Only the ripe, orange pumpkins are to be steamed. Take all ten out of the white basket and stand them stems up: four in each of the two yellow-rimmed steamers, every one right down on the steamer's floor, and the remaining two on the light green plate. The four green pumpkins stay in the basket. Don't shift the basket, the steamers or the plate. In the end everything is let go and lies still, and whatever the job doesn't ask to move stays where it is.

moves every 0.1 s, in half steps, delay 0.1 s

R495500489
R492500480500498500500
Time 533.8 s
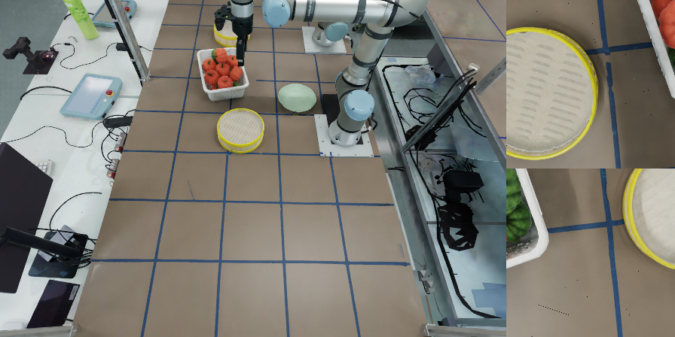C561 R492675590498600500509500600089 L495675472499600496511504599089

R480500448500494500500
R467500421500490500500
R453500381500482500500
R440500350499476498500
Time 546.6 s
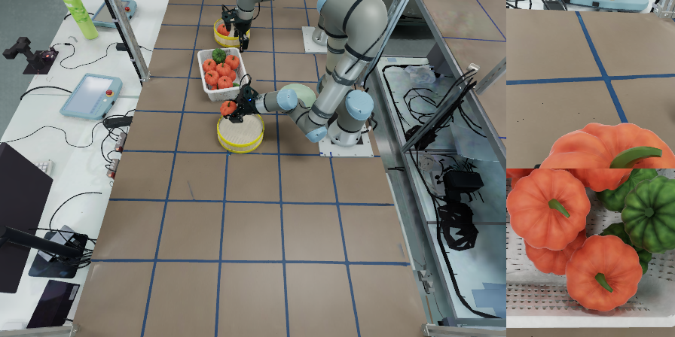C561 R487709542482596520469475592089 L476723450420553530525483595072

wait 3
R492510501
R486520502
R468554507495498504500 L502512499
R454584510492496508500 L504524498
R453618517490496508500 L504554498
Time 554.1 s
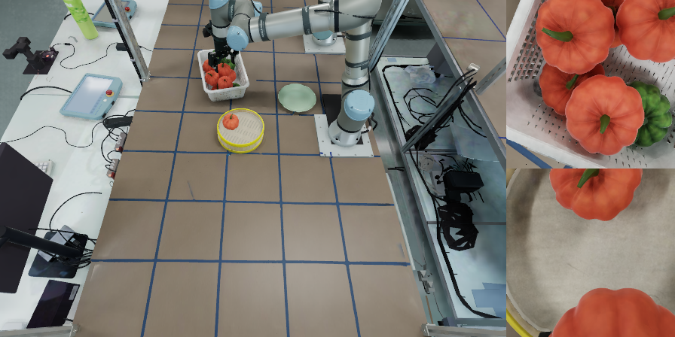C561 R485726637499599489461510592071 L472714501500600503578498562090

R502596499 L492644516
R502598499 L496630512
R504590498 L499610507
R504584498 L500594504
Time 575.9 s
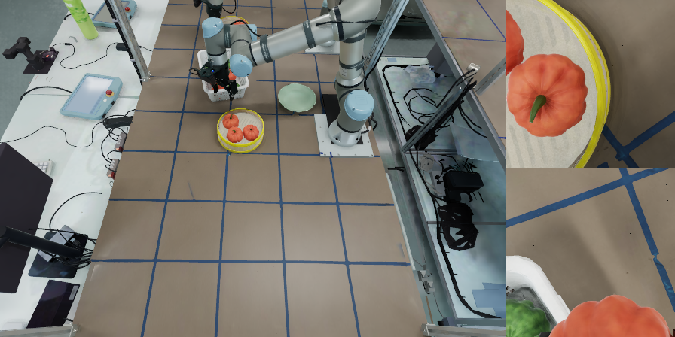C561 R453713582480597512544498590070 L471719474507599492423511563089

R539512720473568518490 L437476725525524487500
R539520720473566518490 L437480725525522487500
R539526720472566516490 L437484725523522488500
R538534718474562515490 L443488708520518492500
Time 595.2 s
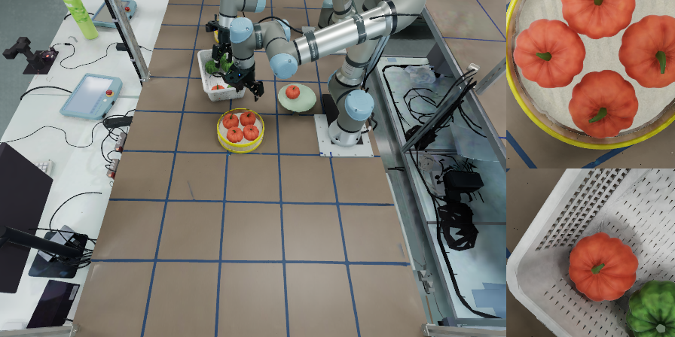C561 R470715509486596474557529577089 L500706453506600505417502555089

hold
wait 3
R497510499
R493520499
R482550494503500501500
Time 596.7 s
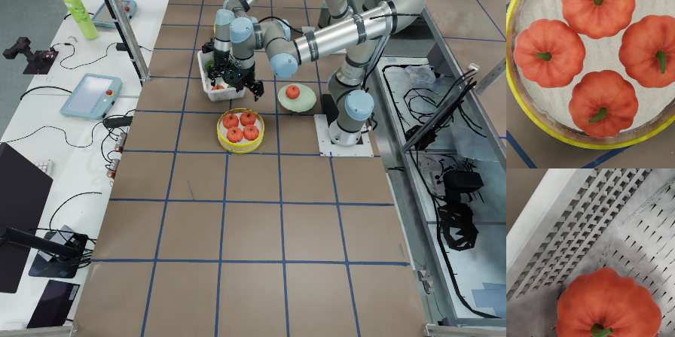C561 R462742505485596477558527577089 L500706453506600505417502555089

R488574481
R491556484
R493542488
R495526493
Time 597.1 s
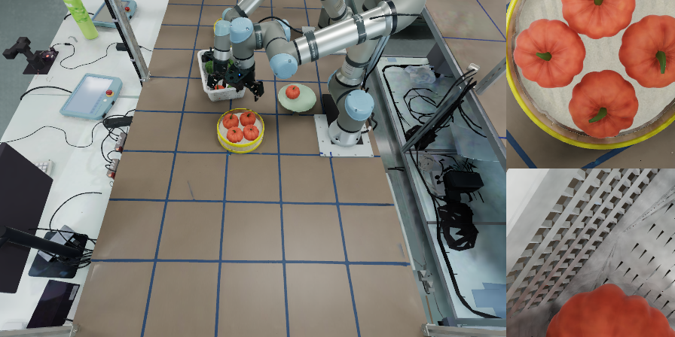C561 R461751503485596477558527577089 L500706453506600505417502555089

R496516495
R498508496501500502460
R499504498501500502460
R499502498501500502460
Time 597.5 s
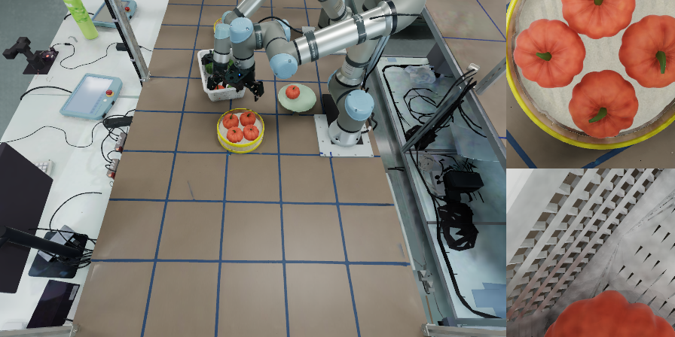C561 R460752502485596477558527577089 L500706453506600505417502555089

hold
R500502500500500500469
R503500501500502500474
R503500501500502500474
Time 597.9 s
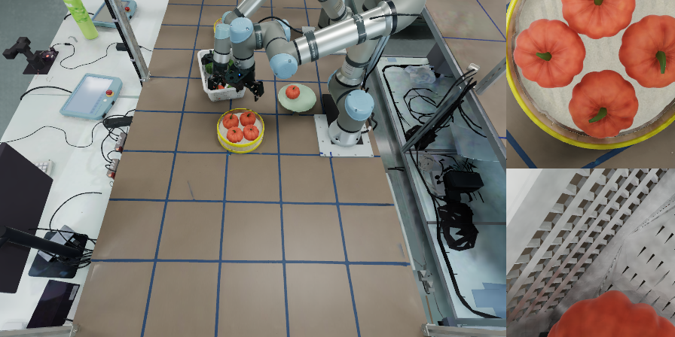C561 R460752502484596477557528577071 L500706453506600505417502555089

R503488501500500500474
R503476501
R503444501
R503412501
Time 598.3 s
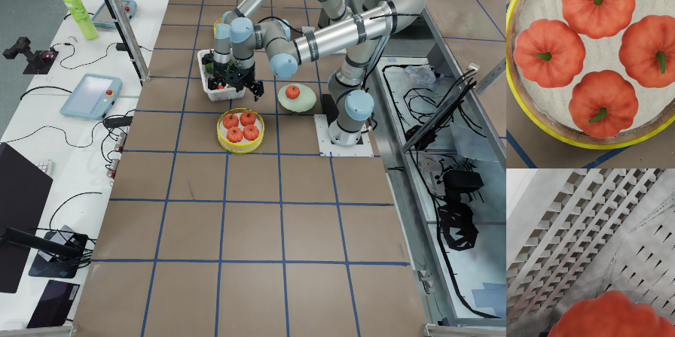C561 R461751502485596477558528577071 L500706453506600505417502555089

R500374500
R499346498
R510350498
R520360496
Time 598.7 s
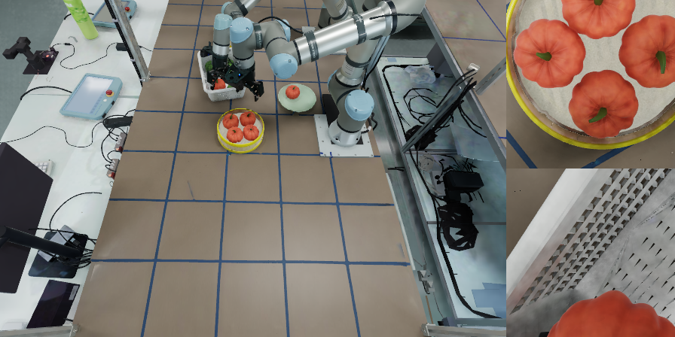C561 R461737502485596477558528577071 L500706453506600505417502555089

R563390491
R603416488
R650446481
R684470478
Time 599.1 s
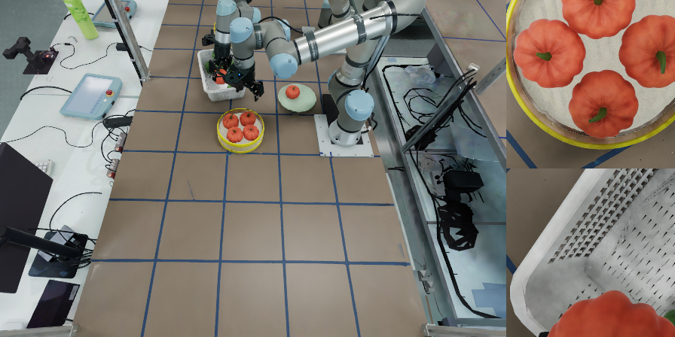C561 R469725501485596477558528577071 L500706453506600505417502555089

R706488475
R717498475500498500490
R723508475
R725512474501496502490
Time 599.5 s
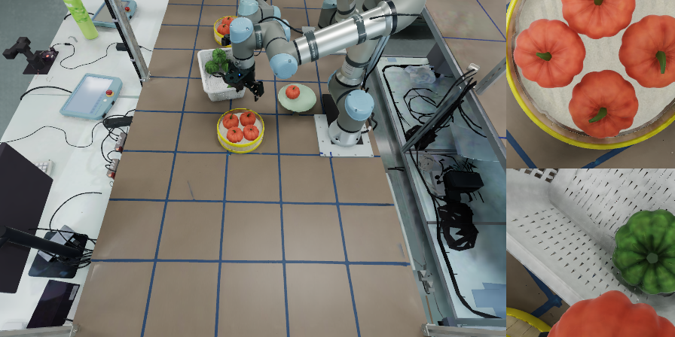C561 R494724497485596477557528577071 L500706453506600505417502555089

R727516473
R727518473
R727518473
R725518474
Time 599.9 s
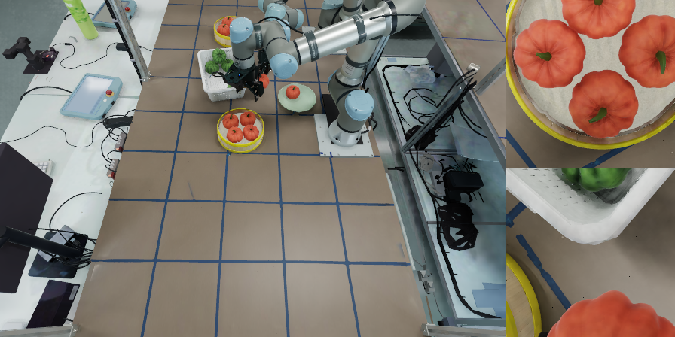C561 R521726494485596477556528578071 L500706453506600505417502555089

R725518474499498503490
R725518474
R709514476
R691510479
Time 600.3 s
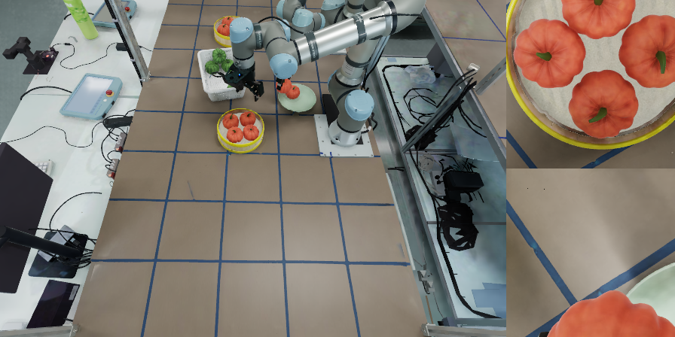C561 R548728490484596477555528578071 L500706453506600505417502555089

R652506485
R616502488
R575500493
R544498497
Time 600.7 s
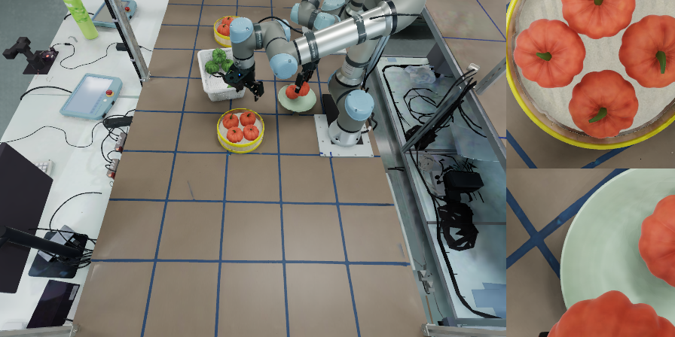C561 R566729488484596477555528578071 L500706453506600505417502555089

R523498499
R511498500
R504498500
R503498501
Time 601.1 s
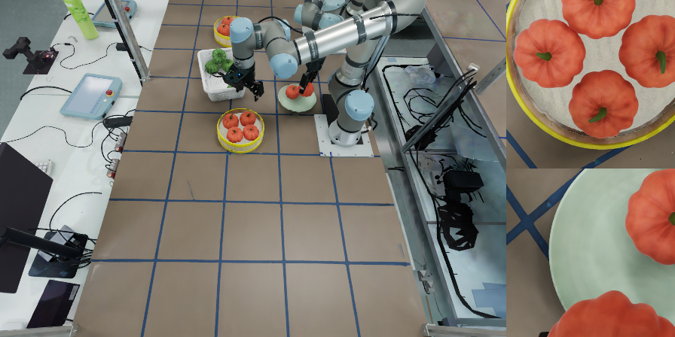C561 R568730488484596477555528578071 L500706453506600505417502555089

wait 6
R500512500502496499490
R499524503502494499490
R500556504502492499490
R500586504502490499490
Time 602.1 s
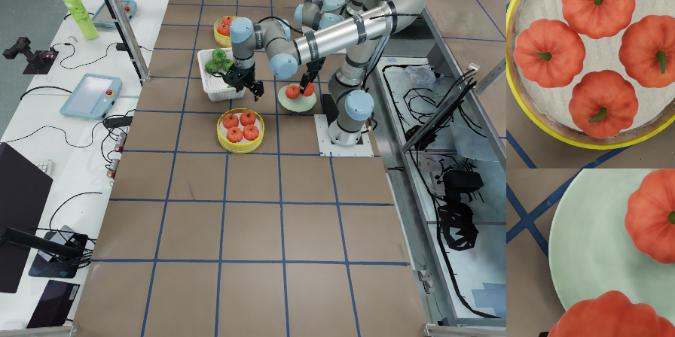C561 R568731488484596476554528579071 L500706453506600505417502555089

R502598504500492500490
R501600502
R501592502
R501584502
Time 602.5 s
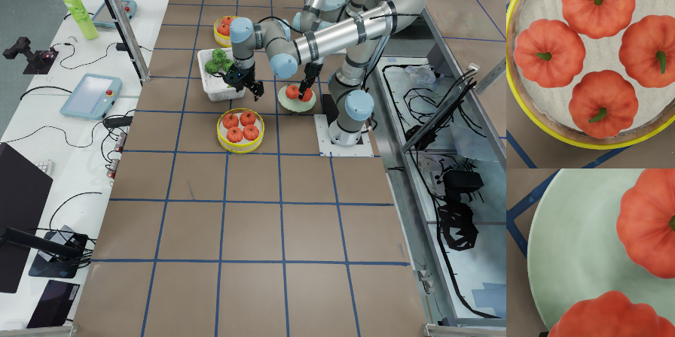C561 R568742489485596476551529581071 L500706453506600505417502555089

R501566502
R501552502
R500534500
R500522500
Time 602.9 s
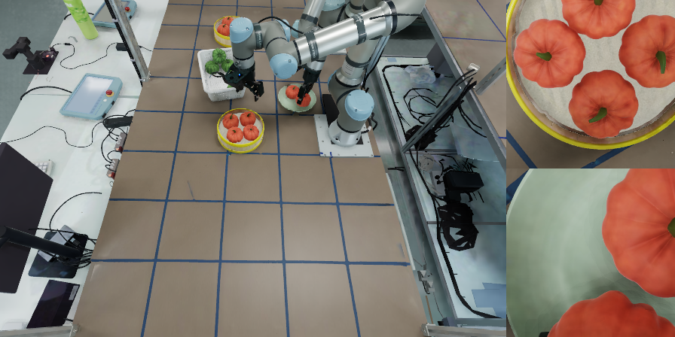C561 R568749489485596476551529581071 L500706453506600505417502555089

R500514500502500499519
R500510500502500499519
R501508502502500499519
R500506500500500500519
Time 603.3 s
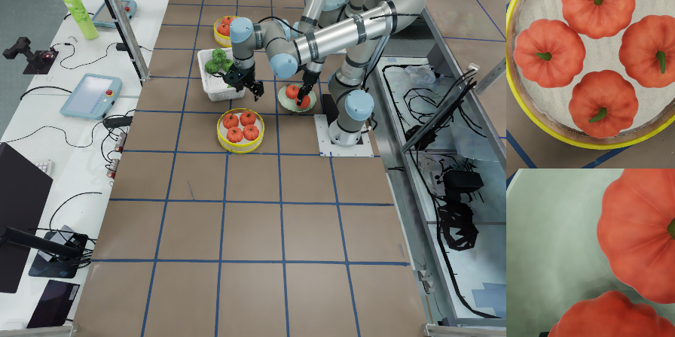C561 R568750489485596476551528581074 L500706453506600505417502555089

R500502500500500500515
hold
hold
hold
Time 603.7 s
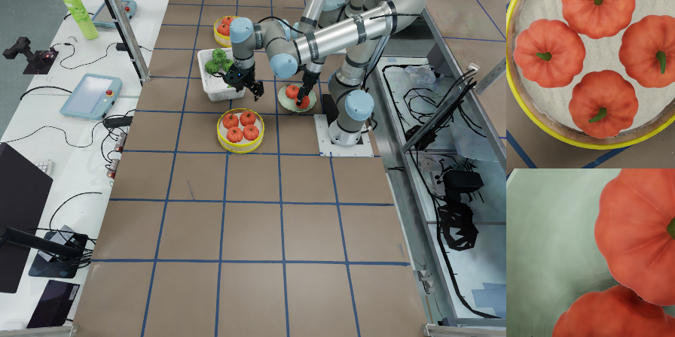C561 R568751489485596476551528581089 L500706453506600505417502555089

R501486502
R503472503
R505434507
R509400511
R511356515
R515322520
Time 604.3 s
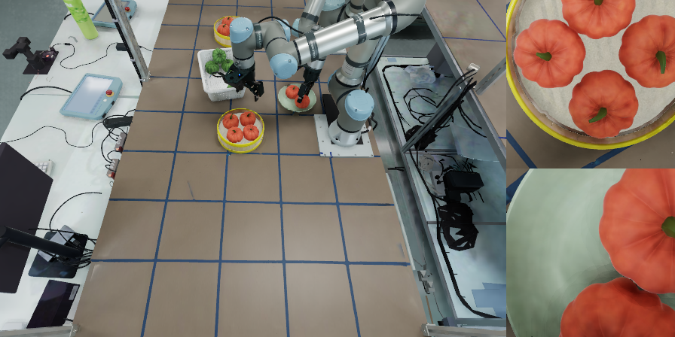C561 R569743490485596476551528581089 L500706453506600505417502555089

R516314522
R516316524
R514350522
R513382521
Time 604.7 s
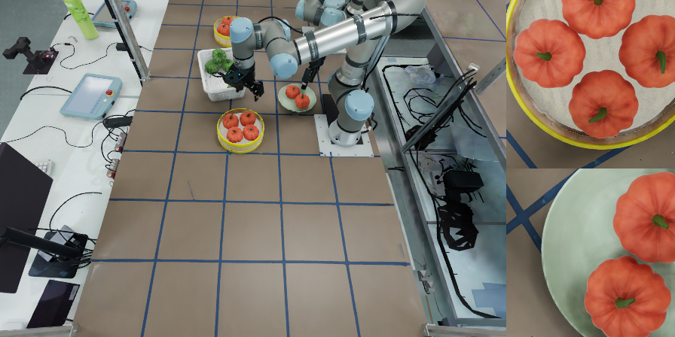C561 R571721492485596476551528581089 L500706453506600505417502555089

R509422516
R506452510
R505474507
R503486503
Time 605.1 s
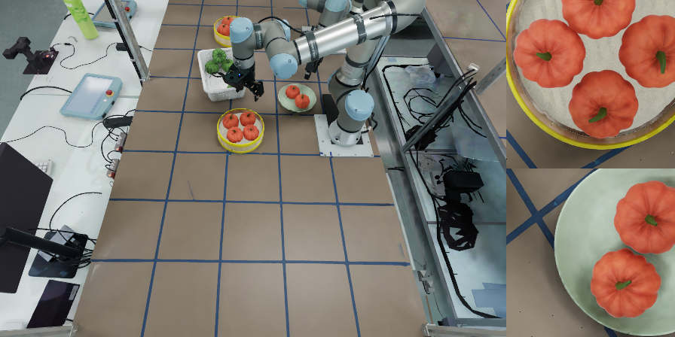C561 R572713494485596476551528581089 L500706453506600505417502555089

R503494501
hold
hold
hold
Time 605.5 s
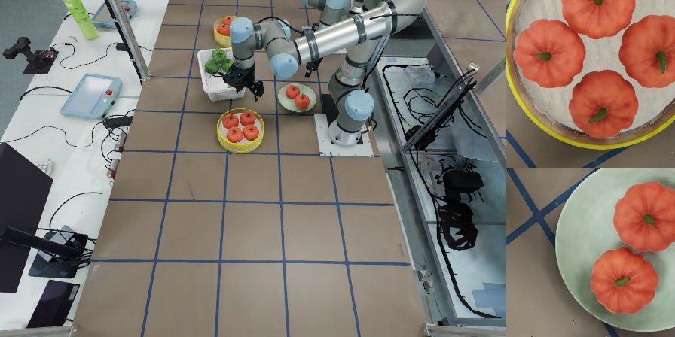C561 R572711494485596476551528581089 L500706453506600505417502555089

R497504499
R497504499
R498504501
R500504500
hold
